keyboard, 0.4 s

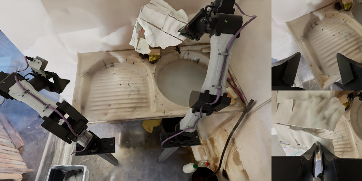R 194 470 575, -34 55 76, 63 73 -25, 9. L -369 606 427, 44 31 84, 89 -2 -46, 87. Camera 894, -1 86 50, 100 2 0

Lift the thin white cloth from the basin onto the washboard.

R> a45 r3 s20 i2 q5 l9 x9 L> d1
